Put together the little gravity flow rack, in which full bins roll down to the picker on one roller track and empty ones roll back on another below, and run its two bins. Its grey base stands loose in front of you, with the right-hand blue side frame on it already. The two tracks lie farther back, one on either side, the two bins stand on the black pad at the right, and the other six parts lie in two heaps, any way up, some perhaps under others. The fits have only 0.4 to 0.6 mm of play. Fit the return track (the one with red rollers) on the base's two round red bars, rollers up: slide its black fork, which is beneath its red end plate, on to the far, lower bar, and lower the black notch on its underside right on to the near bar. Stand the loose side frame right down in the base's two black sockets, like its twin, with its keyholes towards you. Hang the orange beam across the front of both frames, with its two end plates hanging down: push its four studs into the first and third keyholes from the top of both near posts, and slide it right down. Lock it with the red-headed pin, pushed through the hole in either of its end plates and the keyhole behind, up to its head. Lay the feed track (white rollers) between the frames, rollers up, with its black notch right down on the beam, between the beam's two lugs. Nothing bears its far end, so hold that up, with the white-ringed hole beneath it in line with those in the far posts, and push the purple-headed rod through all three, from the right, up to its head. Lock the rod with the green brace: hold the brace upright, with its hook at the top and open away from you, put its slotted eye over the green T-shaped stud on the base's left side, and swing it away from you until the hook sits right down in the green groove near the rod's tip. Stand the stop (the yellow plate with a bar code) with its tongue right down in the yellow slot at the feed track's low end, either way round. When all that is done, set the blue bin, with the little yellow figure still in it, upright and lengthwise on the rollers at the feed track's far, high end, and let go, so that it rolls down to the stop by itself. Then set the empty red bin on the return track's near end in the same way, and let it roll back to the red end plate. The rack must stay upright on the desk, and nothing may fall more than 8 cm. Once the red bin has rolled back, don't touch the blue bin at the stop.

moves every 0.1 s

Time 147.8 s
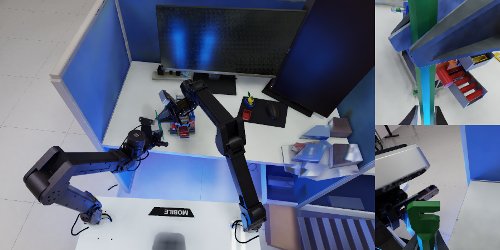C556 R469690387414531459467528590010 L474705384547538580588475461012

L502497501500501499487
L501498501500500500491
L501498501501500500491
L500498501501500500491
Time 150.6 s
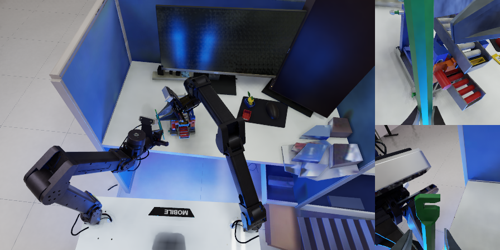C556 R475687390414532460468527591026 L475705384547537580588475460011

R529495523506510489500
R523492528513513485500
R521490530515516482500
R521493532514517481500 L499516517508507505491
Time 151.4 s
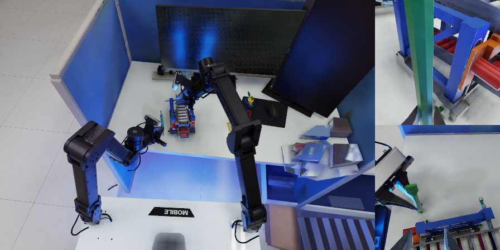C556 R490681407428569501507506600026 L474721399557529577581495442011

R508497513505506494500 L512499509508505501491
R505500507502503497500 L512495502504502499491
R503504504 L509498502
R502504504 L505499502
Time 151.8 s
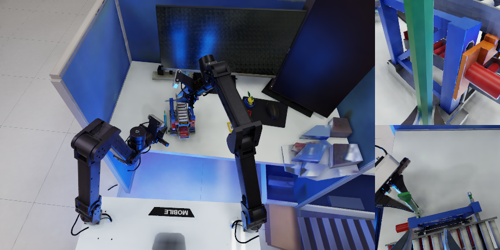C556 R491680409430571505510503599026 L477721400560526576579498439011

R502503504 L503498502
R502504503 L501497502
R501503502 L501497502
R500501502 L500497501
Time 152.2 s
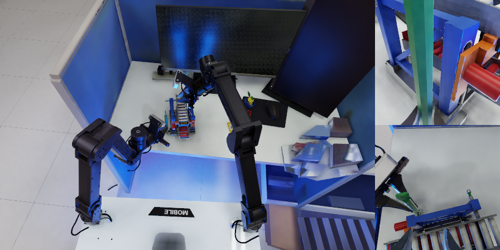C556 R492681410431572505510503599026 L478722400560526576579498439011

L500497501
L500497501
hold
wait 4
L502499500
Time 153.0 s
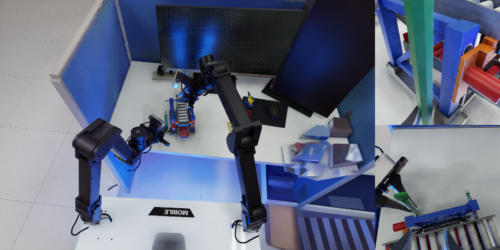C556 R492681410430572506510502599026 L478721400559525576579498439011

L504499501
L504499501
L503501501
L504502500
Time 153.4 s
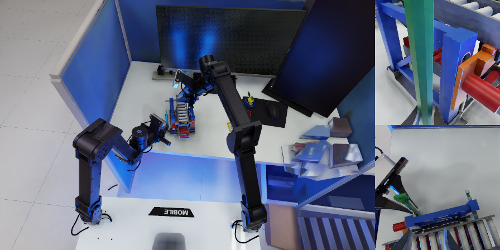C556 R492681410430572506510502599026 L479720401558524577580499440011

L505502499
L506502498
L508502498
L508502498
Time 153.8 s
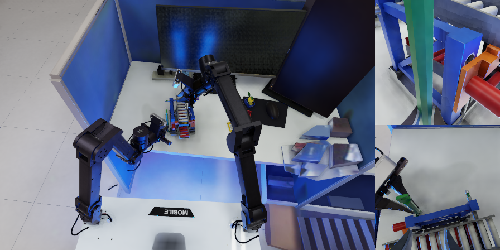C556 R492681410430572506510502599026 L479721402556525579581500442011

L508502497499503499491
L508501496499504499491
L508501496499504499491
L508501496499504499491
L508501496499504499491
L500500500500500500491
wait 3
L499500500
L498500500
L498500498500501500491
L498501496500502499491
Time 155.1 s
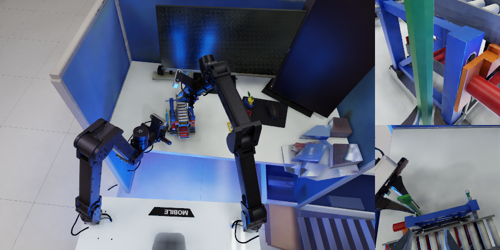C556 R492681410430572506510502599026 L479721402556525579581500442011

L498501495500503499491
L498500496501503499491
L498500497
L498501499
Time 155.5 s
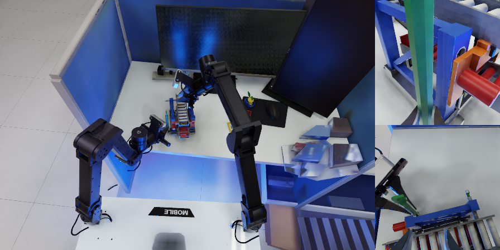C556 R492681410431572506511502599026 L479721400560524576579499439011

L497501500
L497501500
L497501500
L497501501
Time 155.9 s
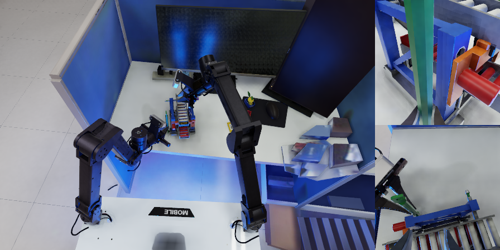C556 R492681410431572506511502599026 L479721400560523576579499438011

L497501501
L498501501
hold
L500501501
L501501501
L502501502
L502500502
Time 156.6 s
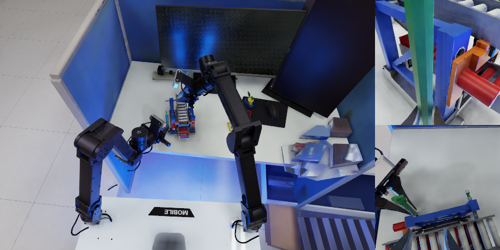C556 R492681410431572506511502599026 L480721400560523576579499438011

L502501501
L502501502
L503500502
L502500502
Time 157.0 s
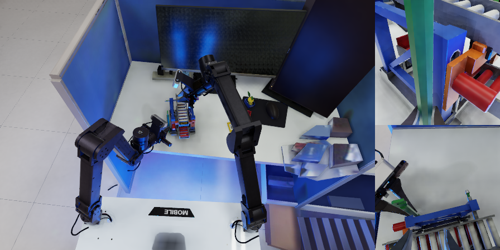C556 R492681410431572506511502599026 L481721400561523576578499438011

hold
hold
hold
hold
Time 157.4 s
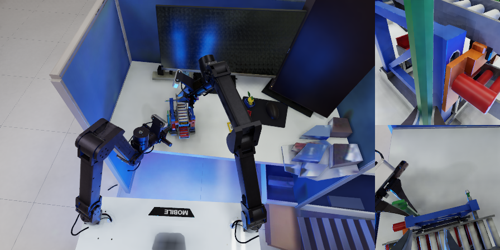C556 R492681410431572506511502599026 L481721400560524576579499438011

hold
hold
L500500503494500499491
L499500505488500498491
L499501506484500497491
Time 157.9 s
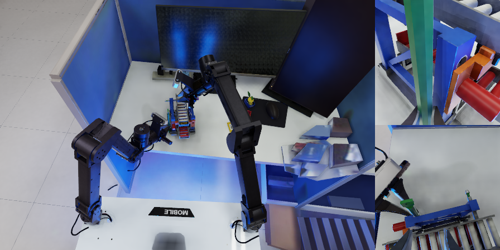C556 R492681410431572506511502599026 L481721401560530574579493439010

L499502506483500497491
L499502506483500497491
L499502506484500497491
L499502506484499497491
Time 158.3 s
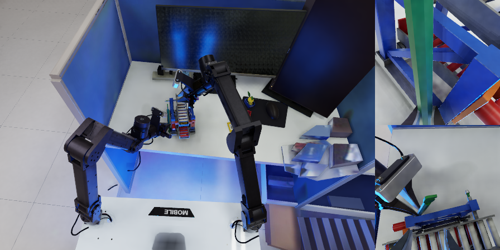C556 R492681410431572506511502599026 L481721403561544566578478442010

L498502506484499497491
L498503506484500497491
L498503506484500497491
L499503505484500497491
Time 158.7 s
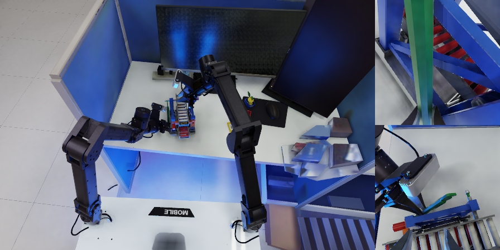C556 R492681410431572506511502599026 L481722405562554557578466447011

L499503505484500497491
L499504505484500497491
L499504505484500497491
L499502503491500498491
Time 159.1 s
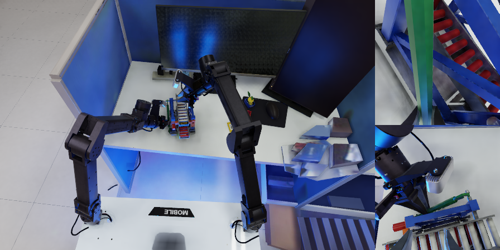C556 R492681410431572506511502599026 L480723407563563544577454456011

L500501501497499499491
hold
hold
hold
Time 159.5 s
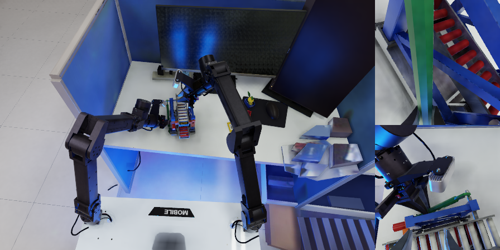C556 R492681410431572506511502599026 L480723407563564543577452458011

L499500501
hold
L499500500500499499491
hold
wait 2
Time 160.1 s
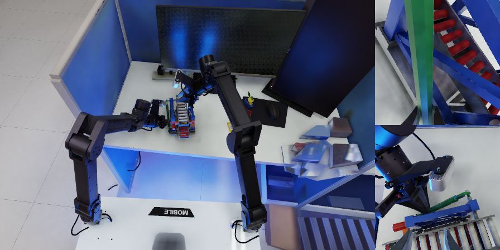C556 R492681410431572506511502599026 L480723407564564543577451458011

hold
L499500501
L499500501498500500491
L499501501497500499491
L500501501495500499491
L500501502495500499491
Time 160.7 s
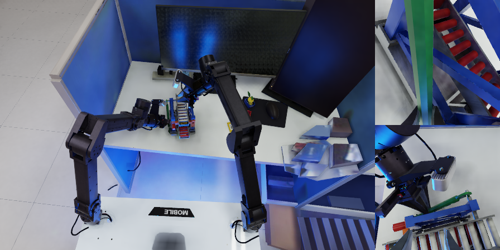C556 R492681410431572506511502599026 L480723407564565541577450460011

L499501501495500499491
L499501501495500498491
L499502501495500498491
L499501501497499499491
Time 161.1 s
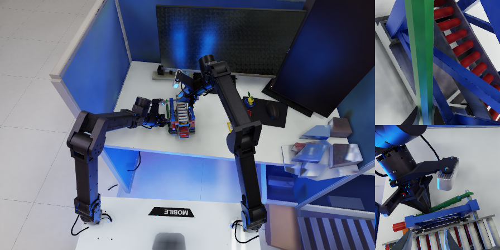C556 R492681410431572506511502599026 L480724408565566538576447462011

hold
hold
hold
R513508501494514500507 L499500501498499499514
R525516502487528499507 L500500500498499499513
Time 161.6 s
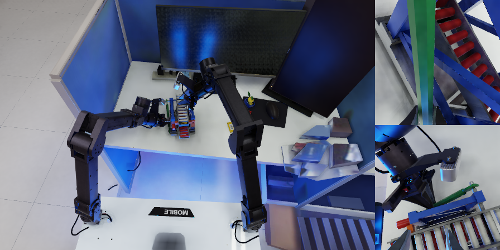C556 R493684409431572505515507599029 L480724408564566538576447464013

R532514508486537499510 L500500500499500500510
R532512510486538500507 L501501498
R531514508485538501510 L495494494
R532516507484539500507 L489488490
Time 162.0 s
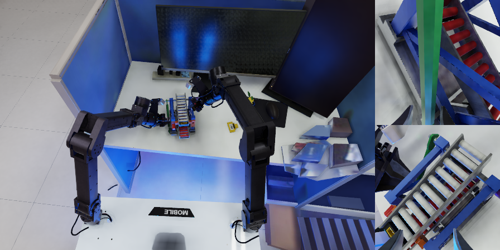C556 R506691410439577520558526577041 L479724408564567538577446465023

R532515506484539500510 L488485490
R533515506484539500507 L491486492
R534516506484539500510 L495491492
R534517505484539500507 L497493494
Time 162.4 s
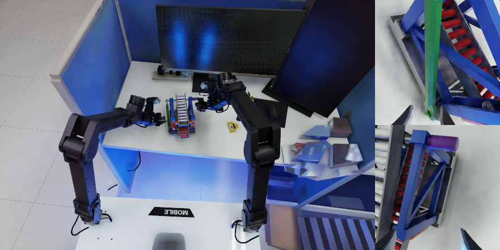C556 R520699411454584529588539527054 L475719406563567538577447466023

R534517504483538499510 L499496496
R534517504483538499507 L500497497
R535520503482539499510 L501498497
R536522501482539499507 L501498497
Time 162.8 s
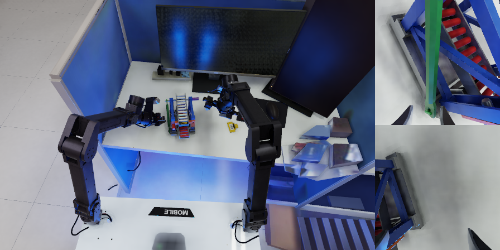C556 R531705412467590529590539481065 L474718405563567538577447466023

R535521501482539499510 L501497497
R535520501482539499507 L502497498
R535521500482538498505 L501498499
R536521499482538498500
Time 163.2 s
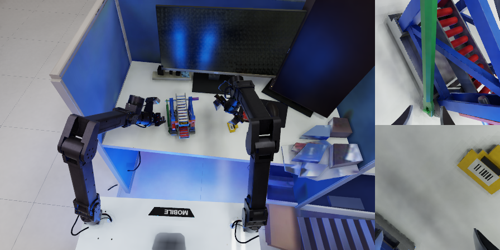C556 R545714413481596518565526429075 L475718405564567538577446465023

R534520498482537498500
R533519498482537498500
R528516497485531498500
R523513496487526498500
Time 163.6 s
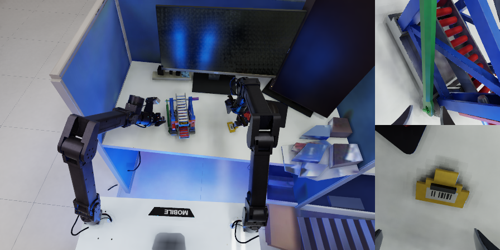C556 R557721413486599505529509405075 L475718405564567537576446464023

R515508496491517498500
R510506496494511499500
R506502497496506499500
R504501498498503499500
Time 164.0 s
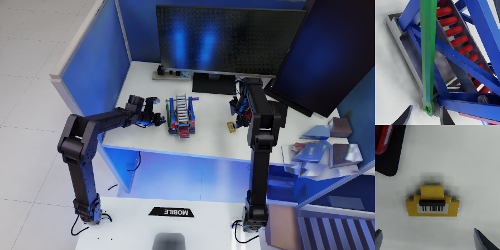C556 R560723412487599501516503401075 L475718405564567537576446464023

R502501498
R502501498
R502501498
R502501498
R501500498
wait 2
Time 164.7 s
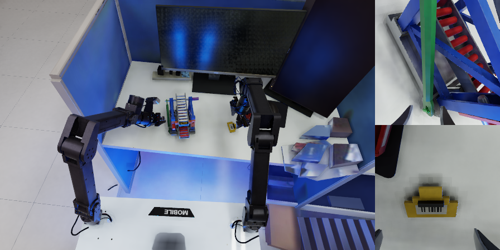C556 R560723412488599500515502401075 L475718405564567537576446464023

hold
hold
R501512500501499499500
R502525501501499498500
R500524504
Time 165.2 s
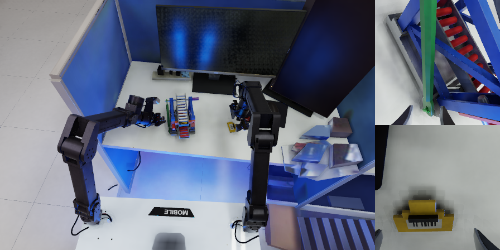C556 R561729411489599499515501401075 L475718405564567537576446464023

R499520505
R498514503
R498510503
R499505503
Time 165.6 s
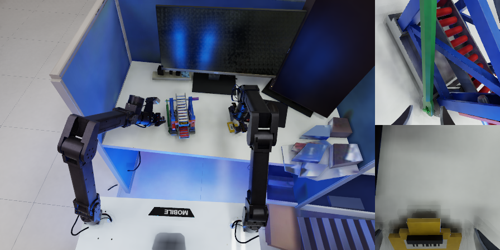C556 R561734411489599500516502401075 L475718405564567537576446464023

R499504502
R499502501501500500471
R499502501501500500471
R499500502501500500483
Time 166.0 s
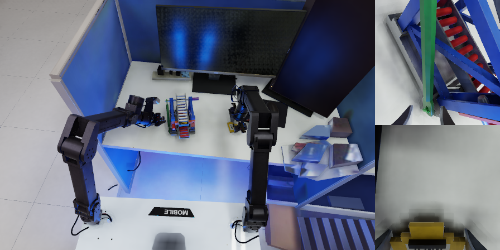C556 R561735412489599501516502401059 L475718405564567537576446464023

R499500501500500500488
R500500501500500500488
R499500500500500500488
R500489500
R500478500
R500470500
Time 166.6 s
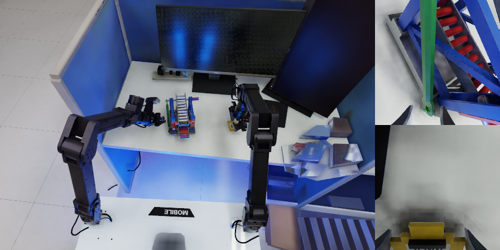C556 R560731412490599500516502401059 L475718405564567537576446464023

R500466499
R500477499
R500490498
R500497499
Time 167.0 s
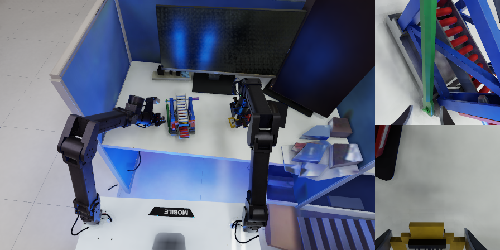C556 R560724412490599500516502401059 L475718405564567537576446464023

R500497500
R501497500
R500497500
R500498500
R500498500
hold
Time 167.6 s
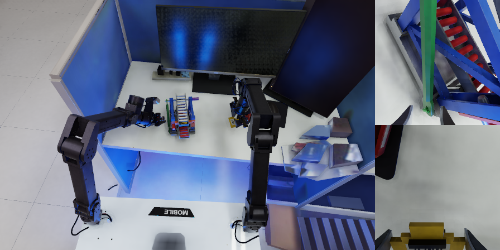C556 R560724412490599500516502401059 L475718405564567537576446464023

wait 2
R487485488498503504490 L502480489497491494500
R472471476496506509490 L504460478493482488500
R459463471494509513490 L506447476492476484500
R453466472493510514490 L505448477490474483500
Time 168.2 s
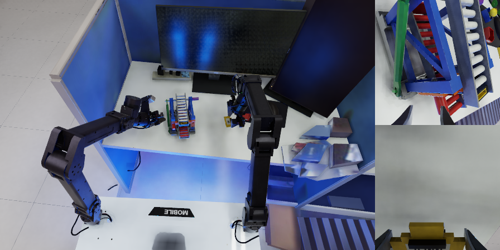C556 R550713405479598498508500400059 L476702397565560546573433484023

R451471473491510515490 L503455478489474484500
R449472475491511515490 L502458479489475485500
R447473478491511515490 L501468483490479488500
R445474480491512516490 L500475486491482491500
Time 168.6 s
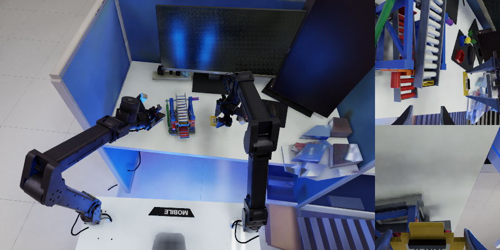C556 R531702396461592493496491400059 L478685388562555556561421511023

R444476482491512516490 L499486491493487494500
R443476484491512516490 L498490496496491496500
R441479487491512517490 L498496500498494498500
R440480489491512517490 L499499502499497500500
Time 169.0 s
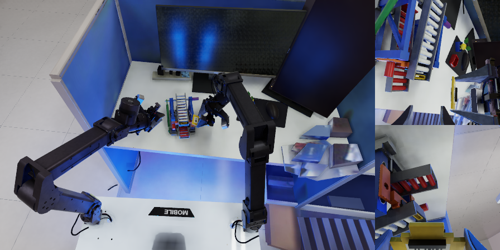C556 R510694391443582492485480403059 L478681386559555559555419520023

R441484494492512516490 L499500502
R441486497492511516490 L499500502
R451491501493509514490 L500501502
R459494503494508512490 L500501503
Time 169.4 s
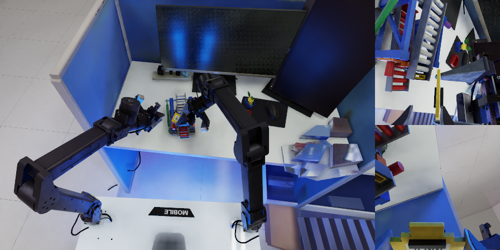C556 R492690390430571493478470407059 L477681386559555559556419520023

R472497504496506508490 L499501503
R481498504497504506490 L500500502
R489498502498501504490
R494499500499500503490
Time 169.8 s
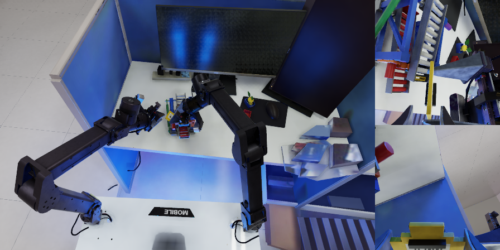C556 R485689391426567496474466409059 L477681387558556559556420521023

R496501500
R496501500
R496499500
R496499499
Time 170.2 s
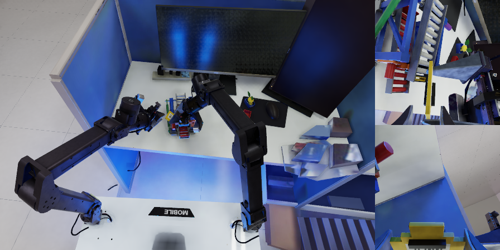C556 R485690391425566496475466409059 L477681387558556559556420521023

R497500499
R498501500
hold
hold
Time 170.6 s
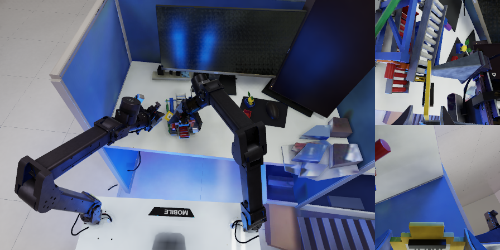C556 R484690391424565496475465409059 L477681387558555559556419521023

hold
hold
L505505505
L508508509501500500500
L509509509
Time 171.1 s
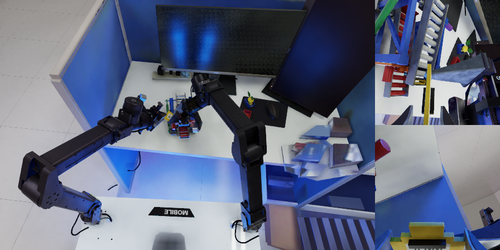C556 R484690391424565496475465409059 L480683389558555559556420520023

L506505506
L505504505
L504503505
L504504505
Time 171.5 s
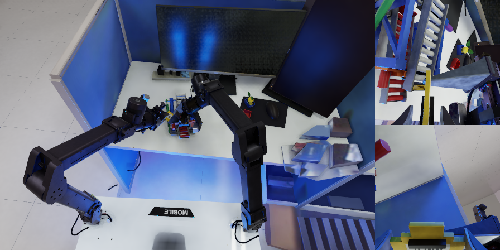C556 R484690391424565496475465409059 L482685391558555560556419520023

L504503505
L505503505
L505503505
L503502503
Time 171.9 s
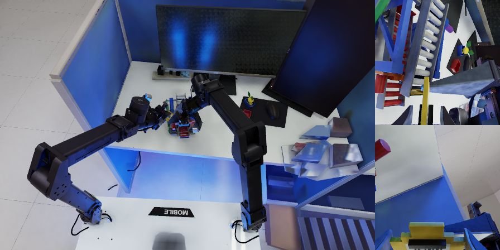C556 R484690391424565496475465409059 L484687392558555560556419520023

L501501502
L500500501500500499478
L500500500500501499478
L500500499500501500491
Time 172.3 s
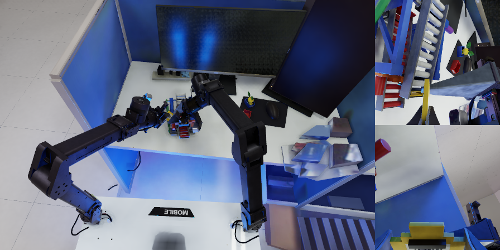C556 R484690392424565496475465409059 L484687393558555560556419520004

hold
hold
hold
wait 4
R500500500500500500517
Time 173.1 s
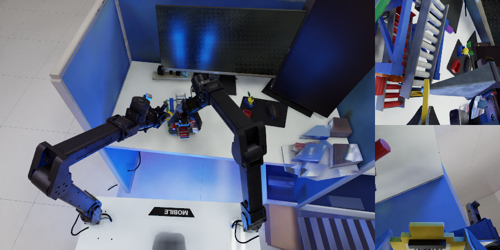C556 R484690392424565496475465410061 L484687393559555560556419520004

R500500500500500500517
R500500500500500500512
L498501502
L498501502
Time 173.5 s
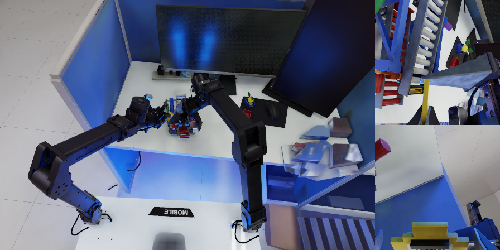C556 R484690392424565496475465410074 L484687392560555558555419519004

L498501501
L499500501
hold
hold
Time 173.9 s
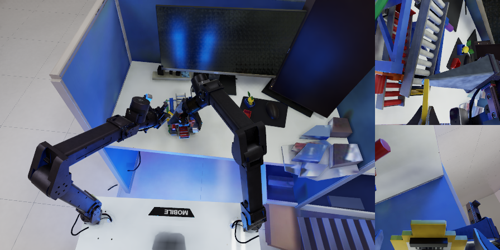C556 R484690392424565496475465410074 L484687392559555559556419520004

hold
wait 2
R511490501
R522481502
R524485501510493497500
